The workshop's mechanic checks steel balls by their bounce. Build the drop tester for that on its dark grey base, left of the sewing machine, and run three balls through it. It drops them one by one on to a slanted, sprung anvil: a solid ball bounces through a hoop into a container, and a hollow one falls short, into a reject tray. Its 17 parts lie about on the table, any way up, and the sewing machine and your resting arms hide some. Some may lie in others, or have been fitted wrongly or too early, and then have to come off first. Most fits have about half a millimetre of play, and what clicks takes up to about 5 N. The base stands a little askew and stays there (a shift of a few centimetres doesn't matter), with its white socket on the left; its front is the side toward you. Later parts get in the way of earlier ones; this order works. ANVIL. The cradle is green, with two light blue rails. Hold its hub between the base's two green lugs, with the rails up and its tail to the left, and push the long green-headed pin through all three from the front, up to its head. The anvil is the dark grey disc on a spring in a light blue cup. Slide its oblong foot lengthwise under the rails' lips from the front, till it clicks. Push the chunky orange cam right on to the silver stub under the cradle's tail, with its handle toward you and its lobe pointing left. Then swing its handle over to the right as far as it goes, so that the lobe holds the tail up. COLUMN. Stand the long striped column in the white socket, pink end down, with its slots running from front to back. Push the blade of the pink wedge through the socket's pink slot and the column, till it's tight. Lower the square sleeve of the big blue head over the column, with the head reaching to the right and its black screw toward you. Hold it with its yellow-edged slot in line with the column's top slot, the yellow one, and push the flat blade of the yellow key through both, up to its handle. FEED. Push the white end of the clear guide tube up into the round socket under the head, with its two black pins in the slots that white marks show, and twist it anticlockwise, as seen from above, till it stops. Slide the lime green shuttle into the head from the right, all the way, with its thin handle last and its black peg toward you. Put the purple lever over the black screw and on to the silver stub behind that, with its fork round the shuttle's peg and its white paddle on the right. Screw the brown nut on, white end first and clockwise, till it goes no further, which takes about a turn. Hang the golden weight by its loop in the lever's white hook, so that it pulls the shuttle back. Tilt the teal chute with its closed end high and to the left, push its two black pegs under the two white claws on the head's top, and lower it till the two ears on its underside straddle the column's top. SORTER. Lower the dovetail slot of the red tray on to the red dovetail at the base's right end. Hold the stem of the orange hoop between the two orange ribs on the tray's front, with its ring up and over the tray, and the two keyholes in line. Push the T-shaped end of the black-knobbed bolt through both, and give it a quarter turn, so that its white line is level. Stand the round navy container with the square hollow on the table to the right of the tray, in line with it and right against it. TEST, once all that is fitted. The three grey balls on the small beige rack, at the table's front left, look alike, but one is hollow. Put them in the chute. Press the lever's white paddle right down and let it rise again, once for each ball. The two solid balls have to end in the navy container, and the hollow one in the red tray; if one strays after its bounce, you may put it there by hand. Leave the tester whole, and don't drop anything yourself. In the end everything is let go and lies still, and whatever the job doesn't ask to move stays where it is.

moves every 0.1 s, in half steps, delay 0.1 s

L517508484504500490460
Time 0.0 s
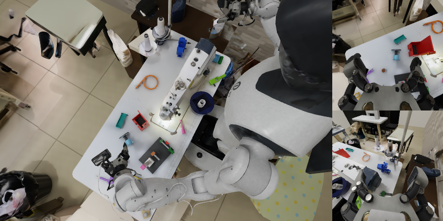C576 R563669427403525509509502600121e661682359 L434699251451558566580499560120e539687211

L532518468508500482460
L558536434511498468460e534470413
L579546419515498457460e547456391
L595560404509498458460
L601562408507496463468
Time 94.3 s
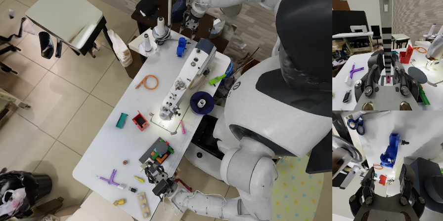C576 R530715426469593482593525472072e619630413 L474705234430482569570500571019e586672192

L500514500
L500512500
L500512500
L499512498
L499512498
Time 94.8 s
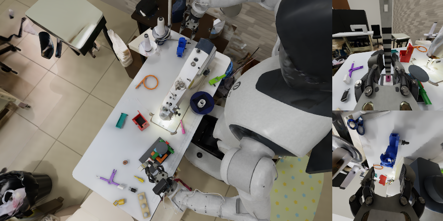C576 R530715426469593482593525472072e619630413 L474708235429483569570500572019e585673192

L500512500
L500514500
L500516500
L500518500
L500518500
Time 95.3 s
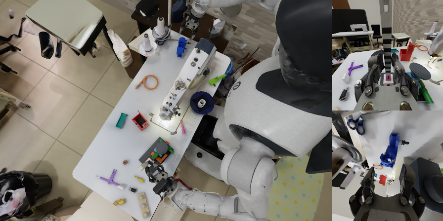C576 R530715426469593482593525472072e619630413 L474711234429483569570500572019e583675193

L500516500
L501516502
L501516502
L500516500
L500514500
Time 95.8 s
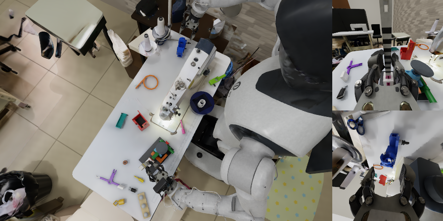C576 R530715426469593482593525472072e619630413 L474715234429483569570500572019e581676193

L500516500
L501516502
L500516500
L500516500
L500516500
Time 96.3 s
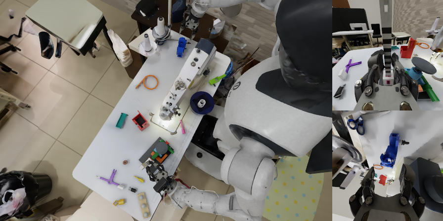C576 R530715426469593482593525472072e619630413 L474718234429483569570500572019e580677194

L501510502
L501504502
hold
hold
L500502500498500501519
L500502500498500501519
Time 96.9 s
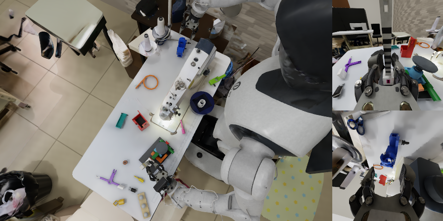C576 R530715426469593482593525472072e619630413 L474719234429483569570500572019e579678194

L500502500499500498516
hold
hold
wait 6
L516502485
L532506472
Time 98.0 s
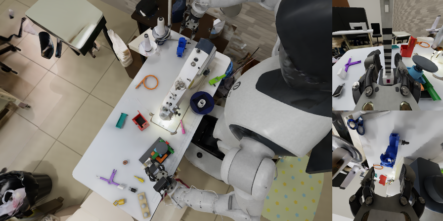C576 R530715426469593482593525472072e619630413 L474720234429483569570500572036e580677194

L553514477492504497500
L565518489484508491500
L584518520471514481500
L598522545459520473500
L608520565456524470500
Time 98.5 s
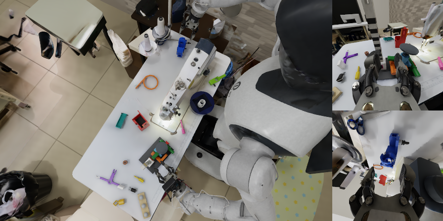C576 R530715426469593482593525472072e619630413 L489724234434501575575504566036e589668190

L607522569455526468500
L601526580457530468500
L594530589458532470500
L581530601457534474500
L572532605458534476500e478510489
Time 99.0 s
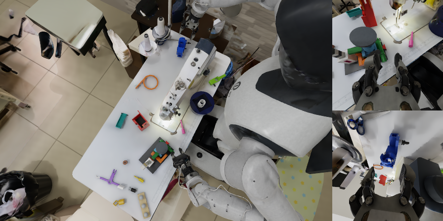C576 R530715426469593482593525472072e619630413 L515734252462551577590503543036e600654186

L557524598465530482500e464530491
L546518587473528485500
L530512563481520490500
L515506548490512496500
L507502523495506498500
